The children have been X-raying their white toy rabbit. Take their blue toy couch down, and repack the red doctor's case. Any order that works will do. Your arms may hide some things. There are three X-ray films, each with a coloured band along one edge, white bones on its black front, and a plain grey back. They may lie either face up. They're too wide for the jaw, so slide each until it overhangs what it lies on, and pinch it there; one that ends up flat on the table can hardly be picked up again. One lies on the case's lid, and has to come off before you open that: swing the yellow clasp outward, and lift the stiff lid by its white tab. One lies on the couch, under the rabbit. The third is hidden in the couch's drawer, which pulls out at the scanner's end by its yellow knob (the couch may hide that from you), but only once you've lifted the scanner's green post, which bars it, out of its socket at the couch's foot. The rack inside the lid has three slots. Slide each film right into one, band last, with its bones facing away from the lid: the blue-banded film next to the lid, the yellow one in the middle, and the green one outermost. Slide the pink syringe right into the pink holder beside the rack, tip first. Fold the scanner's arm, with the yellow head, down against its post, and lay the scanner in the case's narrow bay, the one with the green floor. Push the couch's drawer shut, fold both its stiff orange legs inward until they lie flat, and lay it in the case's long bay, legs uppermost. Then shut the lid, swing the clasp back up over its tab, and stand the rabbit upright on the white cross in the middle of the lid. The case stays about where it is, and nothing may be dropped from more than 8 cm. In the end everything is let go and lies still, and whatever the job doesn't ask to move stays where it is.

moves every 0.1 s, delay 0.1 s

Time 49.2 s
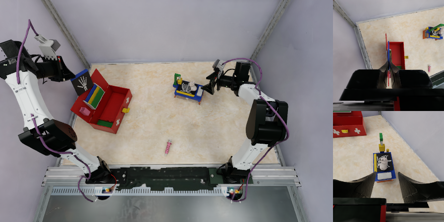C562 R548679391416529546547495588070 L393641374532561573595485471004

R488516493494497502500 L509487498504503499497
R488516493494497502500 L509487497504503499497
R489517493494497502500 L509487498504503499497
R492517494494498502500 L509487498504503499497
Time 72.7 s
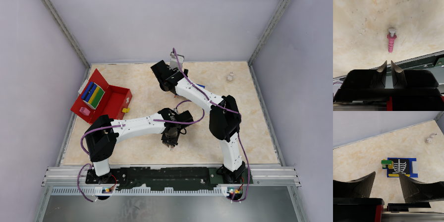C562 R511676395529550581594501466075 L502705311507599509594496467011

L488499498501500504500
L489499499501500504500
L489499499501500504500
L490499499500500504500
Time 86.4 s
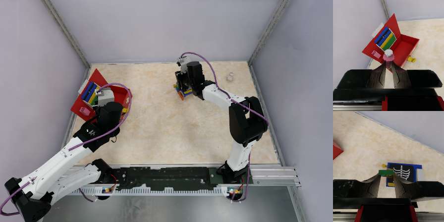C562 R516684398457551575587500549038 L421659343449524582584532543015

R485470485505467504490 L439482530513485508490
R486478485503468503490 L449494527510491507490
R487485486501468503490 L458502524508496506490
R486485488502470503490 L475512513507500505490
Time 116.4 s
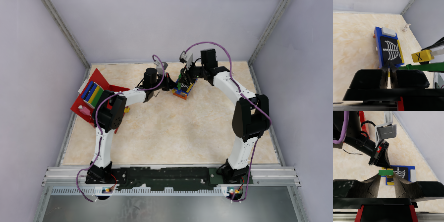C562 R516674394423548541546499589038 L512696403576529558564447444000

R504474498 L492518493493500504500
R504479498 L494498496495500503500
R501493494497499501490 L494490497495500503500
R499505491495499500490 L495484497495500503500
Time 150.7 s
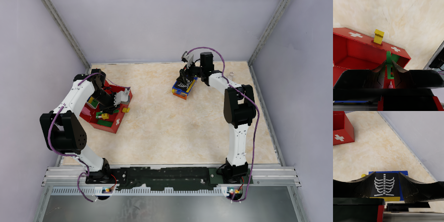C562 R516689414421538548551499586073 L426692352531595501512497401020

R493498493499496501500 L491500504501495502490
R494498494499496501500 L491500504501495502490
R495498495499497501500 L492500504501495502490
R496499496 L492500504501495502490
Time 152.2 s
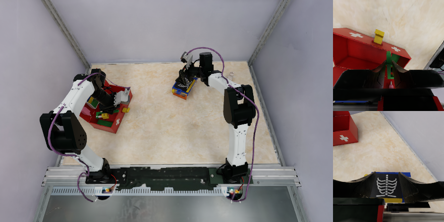C562 R514689412419538545548500588073 L426692352531595501511498401020

L493501502501496502490
L493501502501496502490
R500498500 L493501502500496502490
R500498501 L493501502500496502490
R500497501 L493500502501496502490
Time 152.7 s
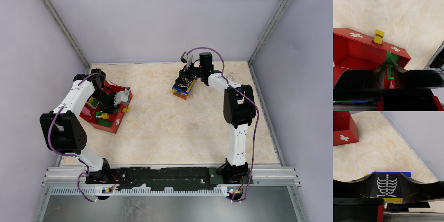C562 R514689412419538544548501588073 L426692353531595502512498401020

R500497501 L493501503501496502490
R500497501 L493501503501496502490
R500497501 L493501503501496502490
R500497501 L493501502501496502490
R500497501 L493501502501496502490
R500497501 L493501502500496502490
R500497501 L493501502500496502490
R500497501 L493501502500496502490
R500497501 L493501503501496502490
R500497501 L493501503501496502490
R500497501 L493501503501496502490
R500497501 L493501502501496502490
R500498501 L493501502501496502490
R500498501 L493501502501496502490
R500498501 L493501502500496502490
R500498501 L493501502500496502490
R500498501 L493501502500496502490
R500498501 L493501502500496502490
R500498501 L493501502500497502490
L493501501500497502490
L494501502500497502490
L494500502500497502490
L494500502500497502490
L494500502500497502490
L494501501500497502490
L494501501500497502490
L495501501500497501490
L495501501
L495501501
L496501501
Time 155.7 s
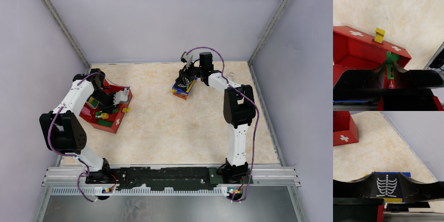C562 R514688412419538545548500588073 L425692353530595502513498401020

L497501501
L497501501
L497501501
L498501501
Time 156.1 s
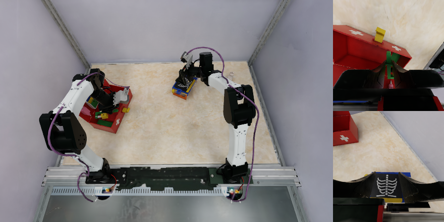C562 R514688412419538545548500588073 L425692353530595502514498401020

hold
hold
hold
R499508501500500500460 L496509499499501502490
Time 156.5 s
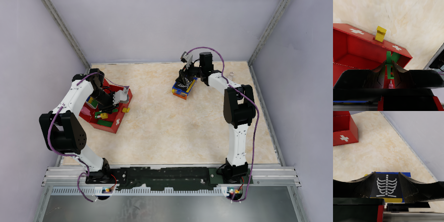C562 R514688412419538545548500588073 L424692353530595503515498401020

R498515502499500499460 L493517498498502503490
R495519502499500499460 L490521498497502503490
R493522503499499499465 L489525496497502503490
R493526503499499499470 L490527493497505503490
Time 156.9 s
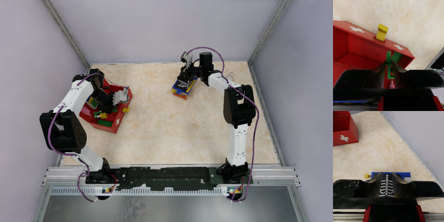C562 R514688412419538544548500588021 L423694354528596503516499401020

R494529504499500499488 L493527491498508502490
R496532503498500499500 L496527490498511501490
R497533503 L497528489499512501490
R498534501 L496522486500517501490
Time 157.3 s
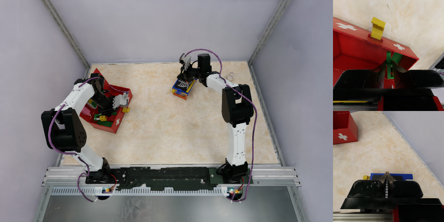C562 R513692413418537544547500588000 L420700353526597501512498401020

R498536500 L496516483502521501490
R499538498 L495511480502525500490
R500540497497501499500 L495509477502528500490
R500539496496501499500 L496508478502526500490
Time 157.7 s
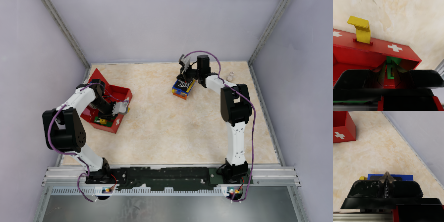C562 R512695414418536544547498588000 L419706349526597497496498400020

R500535495495501499500 L497509480502524500490
R508521496497501499500 L499513484501517500490
R516512495498502499500 L499515488501512500490
R518513492 L500510492501508500490
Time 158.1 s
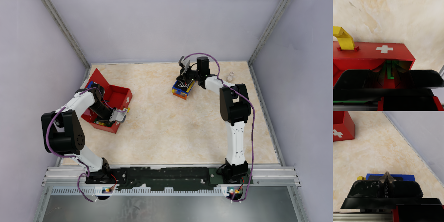C562 R512697414418536545547498588000 L418709345525597493478499402020

R519513488497501500500 L500506494501505500490
R520513486496501500500 L500503497501503500490
R522513487495501499500 L501502499500502499490
R522514487496501499500 L501502498
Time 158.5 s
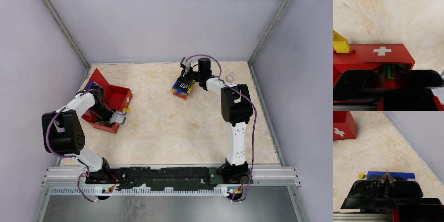C562 R514697412417534544546497589000 L418711344525597493475499403020

R522514487496502499500 L501502498
R522514486495502499500 L501502499
R522515487495502499500 L501502499
R518515489495502499500 L501502499
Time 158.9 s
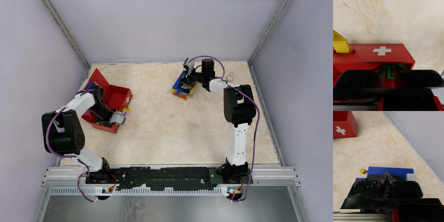C562 R517696411417534544546496589000 L418711344525597493476499403020

R514515490495502498500 L501502499
R512515492495502498500 L502502499
R510515492495502498500 L502502499
R509497494495502499500 L502502499
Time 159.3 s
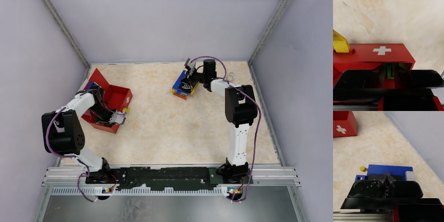C562 R519696410417534544546496589000 L418711344525597493475499403020

R507479497495502499500 L502502498
R508466493498501498500 L502502498
R509453492502501498500 L502502498
R521464475515497495500 L502502498
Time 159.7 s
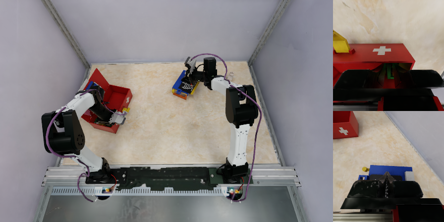C562 R519692409417535543545498589000 L417711344525597493475499403020

R531481460525494493500 L502502498
R540499449532491491500 L502502498
R543505450537489490500 L502502498
R539501461543488490500 L502502498
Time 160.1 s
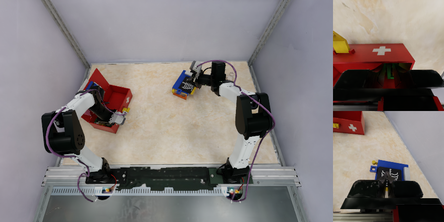C562 R527685396416531545539477589000 L418711344525597493474499403020

R535497465546487489500 L502502498
R531498471548487489500 L502502498
R528501474548487488500 L502501498
R526514480546487488500 L502501498
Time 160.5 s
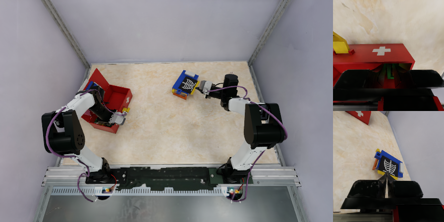C562 R538686386414521546526441576000 L418711344525597493473499404020

R524525484543488488500 L502501498
R522531489543489487500 L502501499
R520538491541490487500 L502501499
R517530497541491487500 L502501499
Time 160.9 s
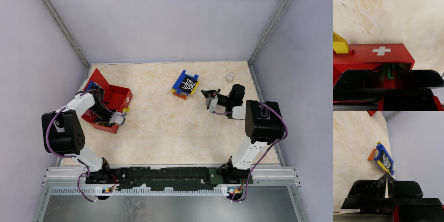C562 R546691383411512544511412547000 L418711344525597493473499404020

R515519503543492488500 L502501498
R501511507535493491500 L502501499
R489507511527494493500 L502501499
R485503509517496495500 L502501499
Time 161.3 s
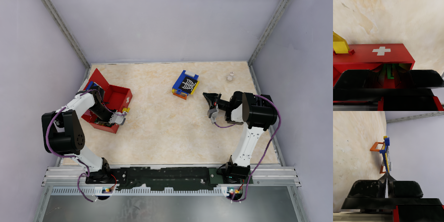C562 R550698385409506540500401513000 L418711344525597493473499404020

R486504507510498497500 L502501499
R491510502503499499500 L502501499
R498515501 L502501499
R502517497495502500500 L502501499
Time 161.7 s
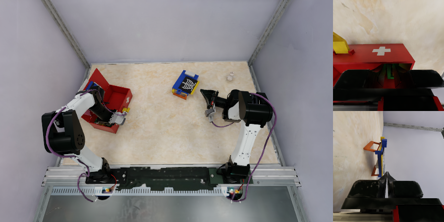C562 R546695388407503537496400497000 L418711344525597492473499404019

R503516495494503501500 L502501499
R503515495494503501500
R503516495494503501500
R503517495492503501500
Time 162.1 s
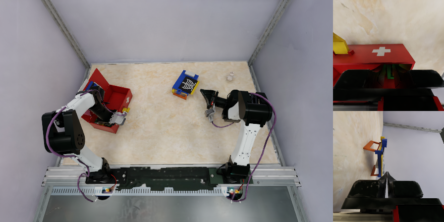C562 R546695388407502537495400494000 L418711344525597492473499404019

R503518495492503501500
R503519495491503501500
R503519495491503501500
R503519495491503501500
R503519495491503501500
R503519495491503501500
R503517496492503501500
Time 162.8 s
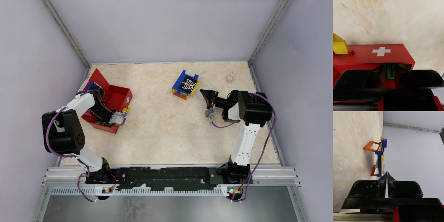C562 R545695387407502537495400495000 L418711344525596492474499404019

R502514498494502501500
R502510500495502501500
R502509500496501501500
R502507501496501501500
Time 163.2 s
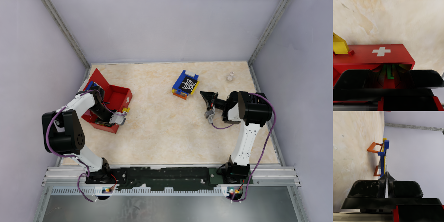C562 R545697386407503537496400498000 L418711344525596492474499403019

R502507500496501501500
R501507500496501501500
R501507500496501501500
R501507500496501501500
R502507500496501501500
R502507500496501501500
R501506500497501501500
R501505500
R501505500
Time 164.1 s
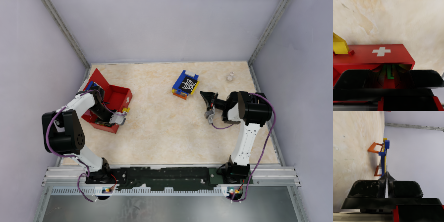C562 R545698386407503537496400499000 L418711344525596492474499403019

R501504500
R501504500
R501503500
R501503500
R501503500
R501503500
R501503500
R501503500
R501503500
R501502500
hold
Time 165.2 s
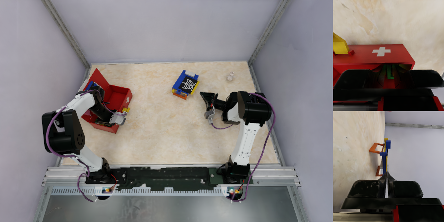C562 R546699386407504537496400501000 L418711344525596492474499403019

hold
hold
hold
hold
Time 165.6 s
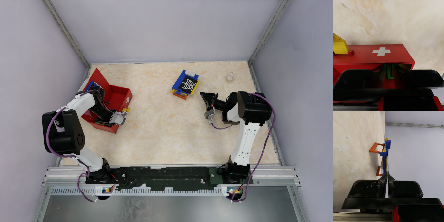C562 R546699386407504538497400501000 L418711344525596492474499403020

hold
R498500505500500499540 L499499500501499501514
R495499510500500499540 L499499499501499501513
R493505512498500499540 L499499499501499501512
R491511513498499499518 L499499502502500501505
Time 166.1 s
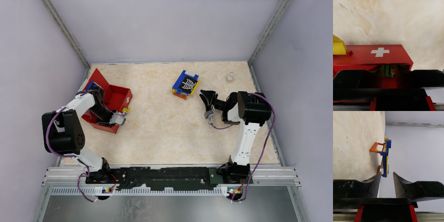C562 R546699387408504538497400502040 L418711343525596491475498403027

R488511513497499500514 L501480503502501501505
R486510512496498500506 L504461505503502501505
R483503515 L504447506504502501505
R482498517 L505438505504502501500
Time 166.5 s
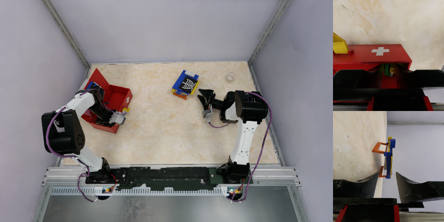C562 R543703389408505538496400505056 L418708344525596492475498403030

R480499518 L504442495
R480502517 L503450485497501501500
R485502514 L502462482495500501500
R491500510 L502469483495500501500
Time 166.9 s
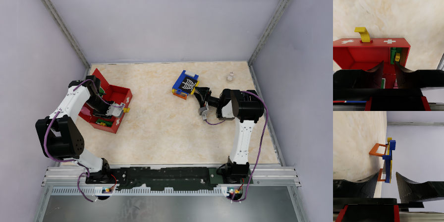C562 R538703393407505537496400505056 L419694348525597497473504404032

R496493505501500500500 L501478486496500501500
R497487502503499501500 L501483488497500501500
R497487502504499501500 L499491489
R497488502504499500500 L497496490498499501500
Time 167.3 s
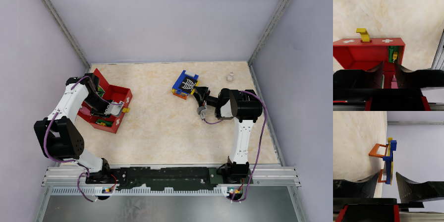C562 R537703394408505538496400506056 L419690346526596494473502404032

R497489501504499500500 L497496492
R497490501503499500500 L497496492
R497490501503499500500 L498496492
R497490501503499500500 L498496492
R497490501503499500500 L498496492
R497490501503499500500 L498496492
R497490501503499500500 L498496492
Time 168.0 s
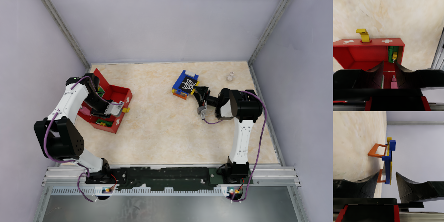C562 R537703394408505538497400505056 L420690346526596495473502404032

R497490501503499500500 L498498493
R498491501503499500500 L498500495
R499491502 L498501497
R499491502 L498501497
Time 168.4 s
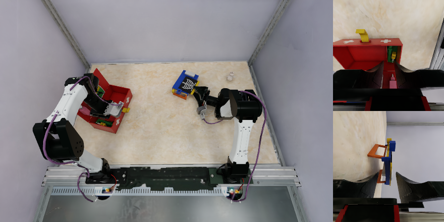C562 R536703394407505537497400505056 L420689344526596494473502404032

R500492502 L498501498
R500492502 L498501498
R500492502 L498501498
R500492502 L498501498
R500492502 L498501498
R500493502 L498501498
R500495502 L498501499
R500498501 L498501499
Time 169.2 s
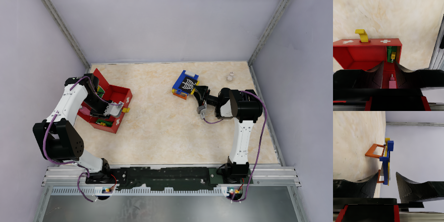C562 R536701394407504537497400503056 L420689344526596494474501404032

L498501499
L498501499
L498501500
L498501500
L498501500
R499499500500499500460 L497501500499500501528
R499500499500499500460 L496501500499500502528
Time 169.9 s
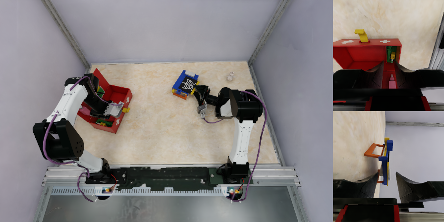C562 R536701395407504537497400503050 L420689344526596493474501404035

R499500499500499500460 L496501500499500502521
R499501499500500500483 L497501500
R500501499500500500489 L497501501
R500505498 L497501501
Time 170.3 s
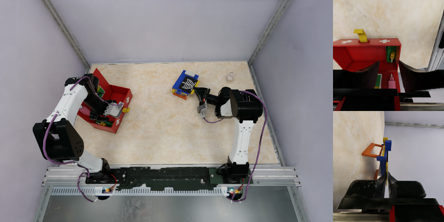C562 R536699395407503537497400501004 L419689343526596493474500404060

R509506492496500500500 L498501501
R517507485495500500500 L498501501
R523505481495500500497 L498501501
R526503480496500500497 L498501501
R529493480497499500497 L498501501
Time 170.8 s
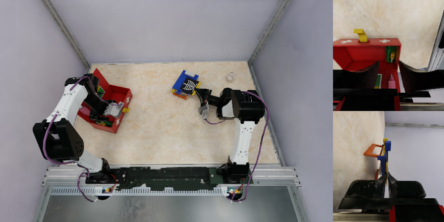C562 R539699392407504537497400502004 L419689343525596493474500404060

R529484478497499500497 L498501501
R526472476493499501497 L499501501
R523464477490499502497
R504455487479500505497
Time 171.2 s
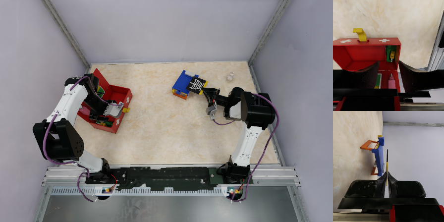C562 R548690388407503537497400502004 L419689343524597493474500404060

R487451497468501509497
R472459502456503512497
R465467507450505513497
R461484507445508514497
